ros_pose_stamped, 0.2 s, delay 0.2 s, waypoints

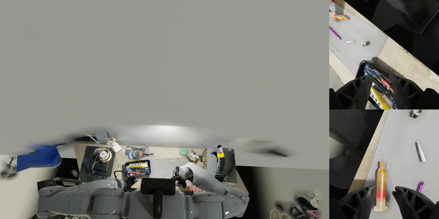R 200 -123 60, -8 22 -97, 93 37 1, 33. L 164 179 120, 26 -42 -87, -50 70 -50, 25. Camera -27 -20 1485, 50 1 -87, 4 -100 1
right_pose: {position: {x: 0.1999, y: -0.1232, z: 0.0601}, orientation: {x: -0.556, y: -0.822, z: -0.070, w: 0.096}}
right_gripper: {position: 0.0326}
left_pose: {position: {x: 0.1641, y: 0.1786, z: 0.1203}, orientation: {x: -0.291, y: 0.921, z: -0.251, w: 0.064}}
left_gripper: {position: 0.0254}

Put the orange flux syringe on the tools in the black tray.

right_pose: {position: {x: 0.1960, y: -0.1317, z: 0.0504}, orientation: {x: -0.554, y: -0.825, z: -0.066, w: 0.095}}
right_gripper: {position: 0.0317}
left_pose: {position: {x: 0.1647, y: 0.1783, z: 0.1207}, orientation: {x: -0.291, y: 0.921, z: -0.251, w: 0.064}}
left_gripper: {position: 0.0258}
